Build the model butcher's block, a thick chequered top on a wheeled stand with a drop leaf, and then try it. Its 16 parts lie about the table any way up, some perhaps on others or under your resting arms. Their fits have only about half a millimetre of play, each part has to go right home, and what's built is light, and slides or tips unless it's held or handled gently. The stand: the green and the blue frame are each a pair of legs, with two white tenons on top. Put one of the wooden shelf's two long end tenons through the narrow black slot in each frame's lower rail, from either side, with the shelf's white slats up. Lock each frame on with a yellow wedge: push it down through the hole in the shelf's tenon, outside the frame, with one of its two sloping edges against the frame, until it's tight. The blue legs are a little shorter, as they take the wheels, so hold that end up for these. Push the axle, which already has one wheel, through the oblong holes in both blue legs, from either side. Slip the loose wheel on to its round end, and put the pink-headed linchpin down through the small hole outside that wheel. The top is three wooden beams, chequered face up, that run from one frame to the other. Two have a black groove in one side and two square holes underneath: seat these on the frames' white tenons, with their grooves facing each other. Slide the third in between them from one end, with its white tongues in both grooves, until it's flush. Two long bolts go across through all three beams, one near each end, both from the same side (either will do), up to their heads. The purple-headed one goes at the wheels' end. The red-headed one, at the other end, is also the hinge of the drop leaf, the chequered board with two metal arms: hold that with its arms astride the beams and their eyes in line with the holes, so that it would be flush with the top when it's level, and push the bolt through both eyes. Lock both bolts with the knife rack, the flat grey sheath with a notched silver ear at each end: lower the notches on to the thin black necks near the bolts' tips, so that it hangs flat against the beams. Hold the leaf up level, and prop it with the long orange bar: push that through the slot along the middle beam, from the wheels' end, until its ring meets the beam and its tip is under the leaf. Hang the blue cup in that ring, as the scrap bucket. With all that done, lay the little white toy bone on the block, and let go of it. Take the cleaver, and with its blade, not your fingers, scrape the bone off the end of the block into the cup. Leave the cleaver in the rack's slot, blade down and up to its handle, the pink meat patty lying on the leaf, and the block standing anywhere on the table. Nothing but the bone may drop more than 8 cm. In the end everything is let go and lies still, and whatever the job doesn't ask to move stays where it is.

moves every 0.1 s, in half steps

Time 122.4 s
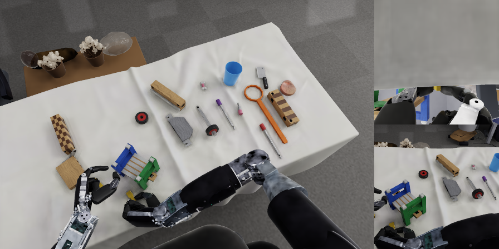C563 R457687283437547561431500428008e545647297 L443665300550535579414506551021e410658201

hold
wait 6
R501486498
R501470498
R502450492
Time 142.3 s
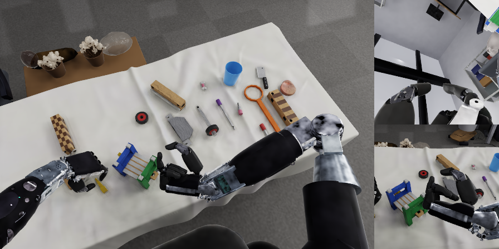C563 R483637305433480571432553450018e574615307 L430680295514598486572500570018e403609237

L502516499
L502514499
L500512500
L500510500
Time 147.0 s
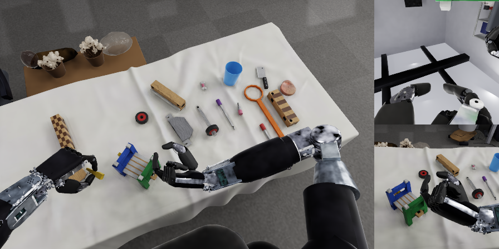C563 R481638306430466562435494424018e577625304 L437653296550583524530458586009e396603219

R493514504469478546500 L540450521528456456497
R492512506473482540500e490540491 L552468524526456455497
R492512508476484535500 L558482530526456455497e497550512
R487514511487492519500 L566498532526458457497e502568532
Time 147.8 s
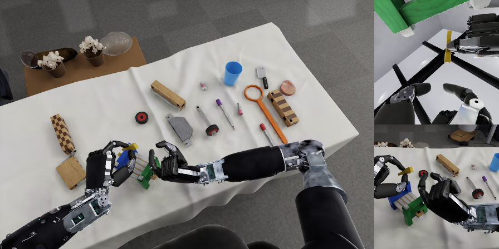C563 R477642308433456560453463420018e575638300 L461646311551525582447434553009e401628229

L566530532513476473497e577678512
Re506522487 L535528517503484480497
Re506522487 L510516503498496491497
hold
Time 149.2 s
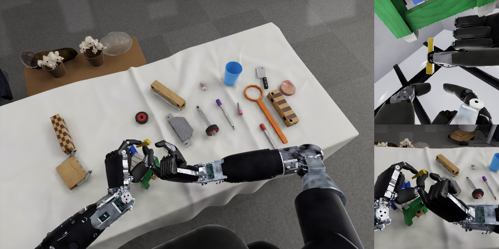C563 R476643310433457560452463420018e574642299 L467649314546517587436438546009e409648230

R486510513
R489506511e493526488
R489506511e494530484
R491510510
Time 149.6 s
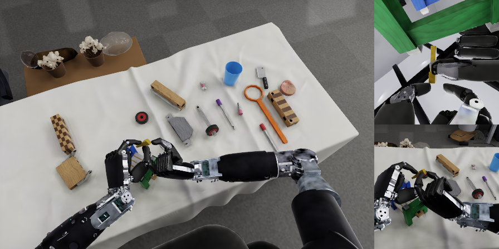C563 R473644312433457560453463420018e573645297 L467649314546517587436438545009e409648230

R494506507
R494506507 L504498499
R494508509e494518490 L504498499
R493508511e495520486 L507496498
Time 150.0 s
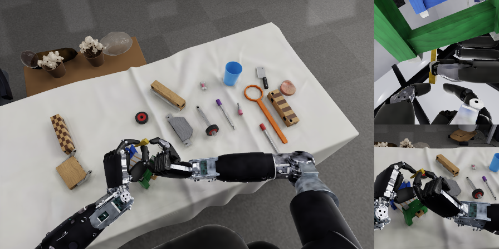C563 R472645312433456559453463420018e571647296 L466650315544517588435438544009e409648230

R496506509499504498496 L509496496
R497504510 L512496495
R497504510499502498493 L514496495
R497502510498502499493 L514496495
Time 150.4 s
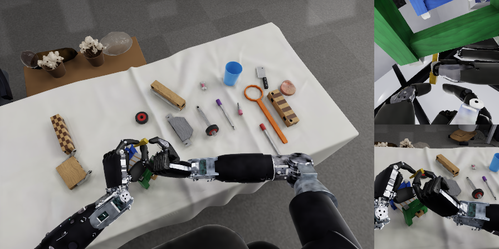C563 R472645313433456560452464420015e571648295 L465650315543518588435438544009e409648230

R498502508498502499486e498510493 L514496495
R497502503498502499490e498510493 L514496495
R495502495 L514496495
R497502495 L514496495
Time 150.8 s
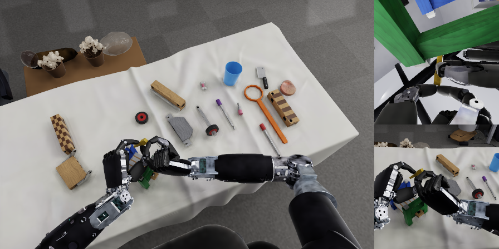C563 R472645315434457562451463421000e571649294 L465650315544517588435438544009e409648230

R497502495 L514496495
R497502495 L514496495
R497502495 L514496495
R497502495 L514496495
R497502495 L514496495
R497502495 L514496495
R497502495 L514496495
R497502495 L514496495
R497502495 L514496495
R497502495 L514496495
R495502495 L514496495
R497500495 L514496495
R497502495 L514494495
R497502495 L514494495
R507502489501498498514 L514496495
R517502484501498498510 L514496495
R541502471501498498520 L509496498
R562502463498500499517 L504498499
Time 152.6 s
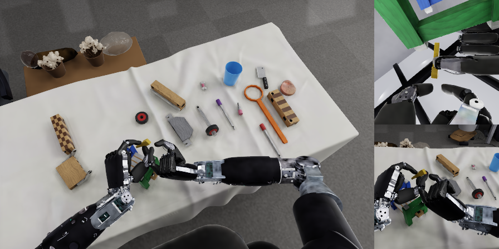C563 R477645310433457560452464420015e576649293 L467650314546517587436438545009e409648230

R541504478498500499510e541504478
R512504495e514508487
hold
hold
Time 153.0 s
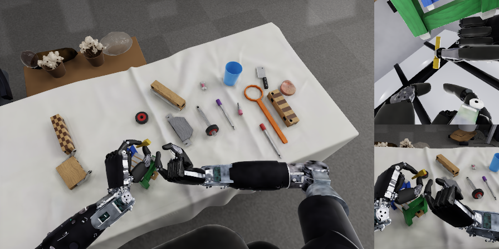C563 R481645309433457561451463421018e580649291 L467650314546517587436438545009e409648230

hold
R506504500486500496500
R512506501475500493500
R515506504467500491500
R513508506463502490500 Le512528487
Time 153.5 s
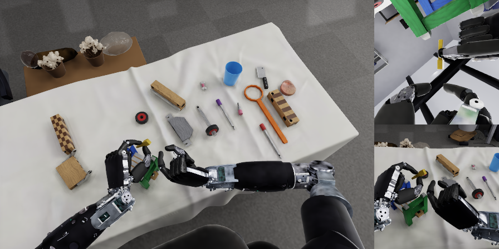C563 R483647309431474568449451429018e583648290 L467649314546517587436438545009e409648230

R514506504461500490500 Le517536484
R514506502457498491500 L496504499
R515506504455496492500e520498489
R515506504451496491500e520500487
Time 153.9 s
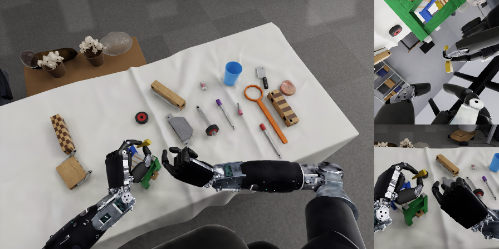C563 R485649309429503570446433448018e587647289 L467649314546516587436438546009e411652228

R515506504448494494500 Le521536483
R514506504445492498500 Le524542479
R514506504444490500500 L500504500
R515506504444490502500
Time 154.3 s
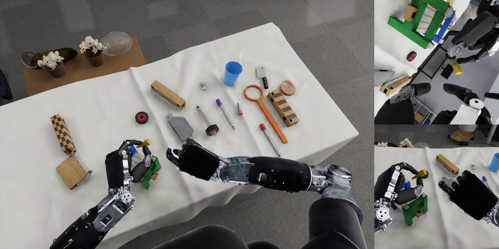C563 R488650310424532557448418477018e590646287 L467649314546517587436439546009e413656226

R515506506441490505500
R515506506438488506500 Le521530485
R514510508437488510500 Le523532483
R514510508436490514500 L498504499
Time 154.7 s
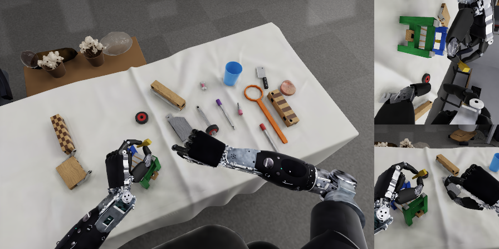C563 R491652310417548529454412513018e592648283 L467649314546517587436438546009e415659225

R515510506435492518500
R513510506437492520500
R513510506436494524500
R513510507437496529500 Le515520490
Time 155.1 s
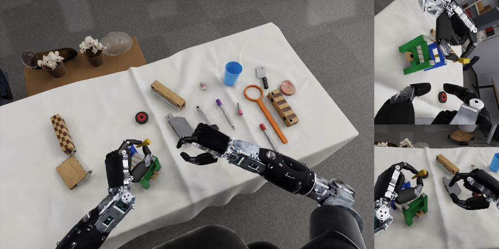C563 R494653311408539501467421552019e592653278 L467649314546517587436438545009e416659224

R513512506438498531500 Le515518490
R513514506437500533500
R514514504437502533500
R514514504439506534500
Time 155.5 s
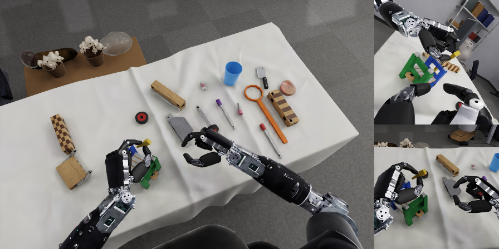C563 R496655312401511489485447584019e589660271 L467649314546517587436438545009e417661224

R514512504443508535500
R514512504443510535500
R512512503445512535500
R512512503447514536500 Le510510494
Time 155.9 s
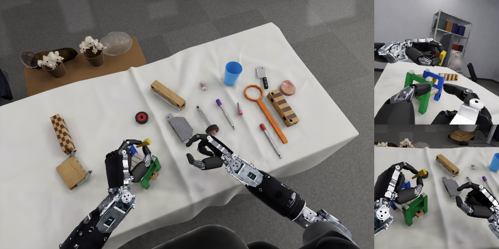C563 R499657313402481498501484599019e586666261 L467649314546517587436438545009e418661224

R512512501450516534500 L533514507487508519497e507496520
R512512501453518531500 L567530512476518537497
R512508501455516529500 L576526516476522543497
R512508501457516530500 L574526518476522543497
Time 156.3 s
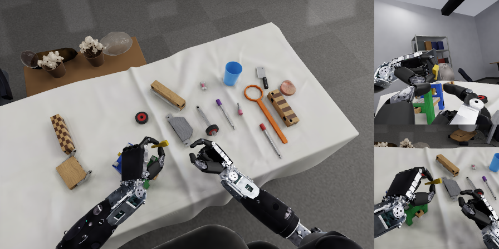C563 R502659314410462520513520597019e581670250 L480656316548544576459435564009e418657232

R514508502460518527500e471516445 L543510511489514524497
R512508501463518523500 L511496505500504506497
R512508501468516520500
R512508501470514519500
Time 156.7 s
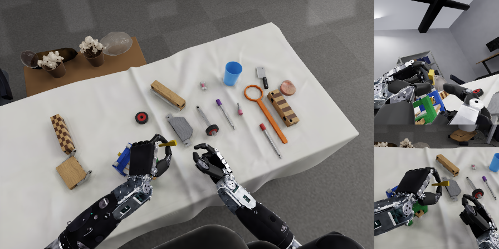C563 R505661314421456542519548586019e576673241 L483656317548548573466434567009e419653237

R508504502483508510500
hold
hold
hold
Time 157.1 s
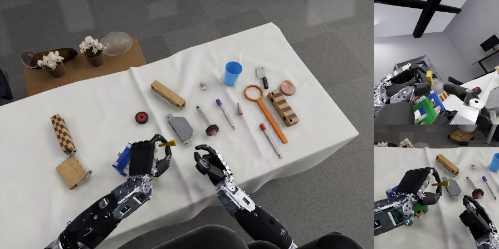C563 R505661314423456546520552583019e575673239 L483657317548549573466434567009e419653237

hold
R472498490
R443496483499498502500
R444488491
R461484508
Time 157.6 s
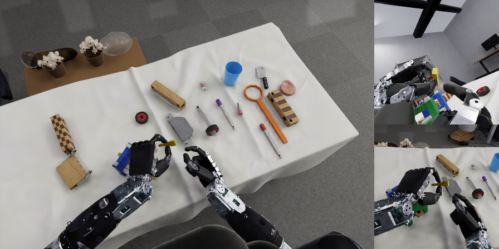C563 R497659313423456546519553583019e570675240 L483657317548549573466434567009e419653237

R480490507
R492498500
R498502499
hold
R488494505
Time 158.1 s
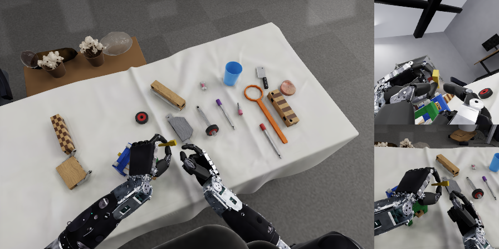C563 R495658314423456546519553583019e568675242 L483657317548549573466434567009e419653237

R479490511
R481490509
R485492509
R488492507
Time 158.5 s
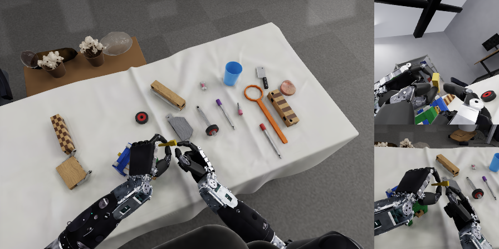C563 R492657315423456545519553583019e565676244 L483657317548549573466434567009e419653237

R488492507
R490496506
R493496504
R493496504
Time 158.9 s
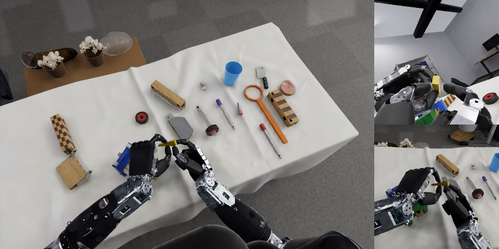C563 R489655317423456545519553583019e564676246 L483657317548549573466434567009e419653237

R493496504
R493496504502500499496
R495498503
R498498501500500500492
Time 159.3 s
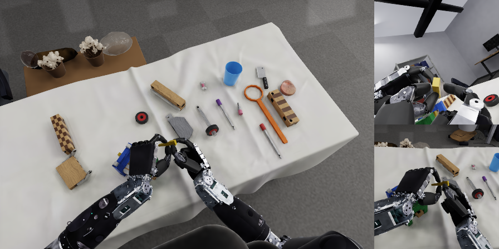C563 R488655317422456545519552584019e563676247 L483657317548549573466434567009e419653237

R498498501500500500492
R498498501500500500486
R498498501500500500490
R499500502500500500495
